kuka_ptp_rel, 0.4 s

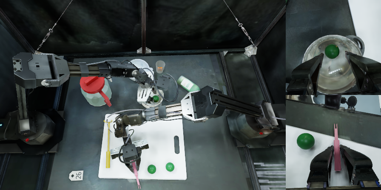R joints -1 58 -35 54 88 -118, -170 50 19, -80 -21 -56, -26 96 2, 12. L joints 21 28 2 -23 41 50, 139 -41 40, -13 -42 -90, -97 26 2, 46. Camera -223 11 811, 44 0 -90, -3 -100 -1

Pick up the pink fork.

R: PTP_REL {A1 0.01, A2 -0.20, A3 0.16, A4 -0.09, A5 -0.19, A6 0.32}
R: GRIP(0.0)
L: PTP_REL {A1 0.68, A2 -1.67, A3 -8.77, A4 6.71, A5 13.49, A6 -4.19}
L: GRIP(45.7)
